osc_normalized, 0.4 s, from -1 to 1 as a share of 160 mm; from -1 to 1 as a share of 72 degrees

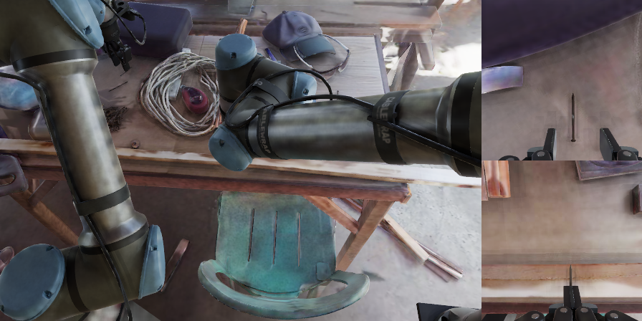R 387 92 61, 0 0 -100, 1 -100 0, 1. L 727 529 40, 0 0 -100, -48 -88 0, 43. Camera -108 0 759, 56 11 -82, 11 -99 -5

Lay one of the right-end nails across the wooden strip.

[-0.002, 0.001, -0.058, 0.000, 0.000, 0.000, 1.00, 0.016, 0.004, -0.112, 0.000, 0.000, 0.000, 0.00]
